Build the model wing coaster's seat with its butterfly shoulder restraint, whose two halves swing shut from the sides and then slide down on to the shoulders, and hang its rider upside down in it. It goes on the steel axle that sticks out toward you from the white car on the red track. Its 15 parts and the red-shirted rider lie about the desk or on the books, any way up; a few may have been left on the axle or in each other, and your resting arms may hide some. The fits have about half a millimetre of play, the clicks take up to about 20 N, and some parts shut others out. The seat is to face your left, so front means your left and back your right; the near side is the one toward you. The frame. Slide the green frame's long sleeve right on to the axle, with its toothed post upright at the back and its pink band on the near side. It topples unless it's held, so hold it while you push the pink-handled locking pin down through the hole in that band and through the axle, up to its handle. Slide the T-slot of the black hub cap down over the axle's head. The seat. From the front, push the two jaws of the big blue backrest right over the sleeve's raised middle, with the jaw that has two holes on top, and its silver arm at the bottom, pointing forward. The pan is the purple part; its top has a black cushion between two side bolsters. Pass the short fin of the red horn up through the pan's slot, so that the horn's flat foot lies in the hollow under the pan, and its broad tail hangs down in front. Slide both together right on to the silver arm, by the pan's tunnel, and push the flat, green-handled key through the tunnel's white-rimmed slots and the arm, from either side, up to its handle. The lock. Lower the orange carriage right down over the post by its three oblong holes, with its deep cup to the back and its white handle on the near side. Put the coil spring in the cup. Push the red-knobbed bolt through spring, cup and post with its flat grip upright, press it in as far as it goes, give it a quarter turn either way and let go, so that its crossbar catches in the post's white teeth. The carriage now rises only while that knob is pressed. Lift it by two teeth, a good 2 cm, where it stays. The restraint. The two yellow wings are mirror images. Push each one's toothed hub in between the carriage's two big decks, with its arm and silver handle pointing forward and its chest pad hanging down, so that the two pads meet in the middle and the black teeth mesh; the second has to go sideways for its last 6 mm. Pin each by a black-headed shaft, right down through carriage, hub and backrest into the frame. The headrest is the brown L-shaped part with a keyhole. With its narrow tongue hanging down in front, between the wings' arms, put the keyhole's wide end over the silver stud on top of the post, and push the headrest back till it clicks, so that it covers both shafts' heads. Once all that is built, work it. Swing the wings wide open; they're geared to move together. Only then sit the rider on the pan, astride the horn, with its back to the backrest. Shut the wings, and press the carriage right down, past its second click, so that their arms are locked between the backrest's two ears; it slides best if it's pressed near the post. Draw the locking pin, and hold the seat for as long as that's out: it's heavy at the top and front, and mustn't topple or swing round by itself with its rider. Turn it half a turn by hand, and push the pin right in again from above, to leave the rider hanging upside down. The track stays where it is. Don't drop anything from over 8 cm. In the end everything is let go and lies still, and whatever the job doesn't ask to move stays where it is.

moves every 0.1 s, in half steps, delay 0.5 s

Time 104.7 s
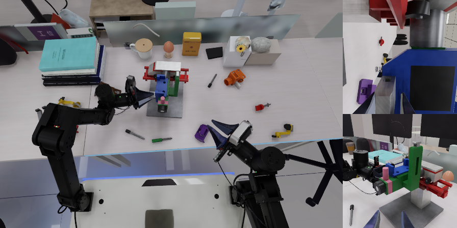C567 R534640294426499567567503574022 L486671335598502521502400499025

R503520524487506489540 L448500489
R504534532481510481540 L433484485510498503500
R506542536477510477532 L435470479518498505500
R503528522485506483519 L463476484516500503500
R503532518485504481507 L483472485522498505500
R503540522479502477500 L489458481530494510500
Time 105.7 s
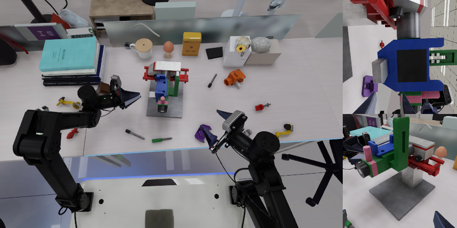C567 R535648302432522570573505569087 L472666332597502526505400491025

R508554504476494467500 L483462475537486514500
R508554500476492469500 L483466473537486514500
R510550495476490469500 L483470473537486516500
R511550491476488469500 L483470473537486518500
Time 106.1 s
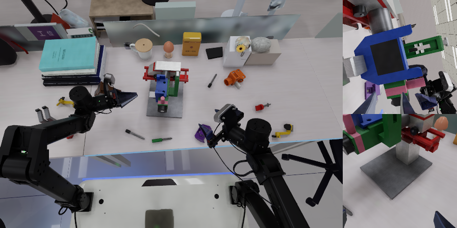C567 R537658307440547565575503566087 L471654327595502532513406467025

R511546489476486469500 L483474471535488518500
R511546487476486469500 L483480471535488518500
R511542483476484469500 L484484469533486518500
R513540481475482471500 L482486469533486520500
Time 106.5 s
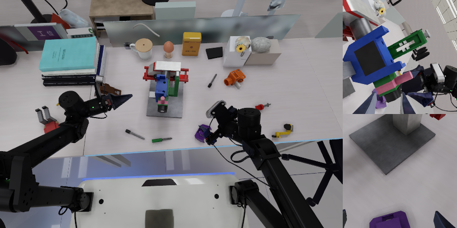C567 R539669308450568553572499569087 L468646321592501540524418447025

R515538477475480471500 L482490469533486520500
R515536475475480471500 L482494469533486522500
R515530475475482475500 L482496469533486522500
R515524477477482479500 L481498471533486522500
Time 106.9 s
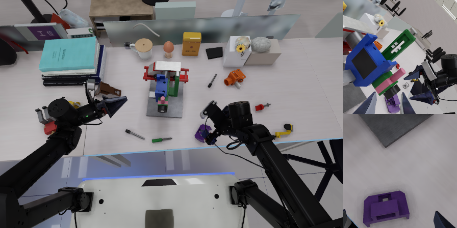C567 R541677306462584537566497575087 L465641315588500548537435433025

R509514482487488487500 L481504471531486524500
R503506488494494494500 L483506473529488524500
R498500492 L489508485519492515500
R498500492 L491510489515492513500
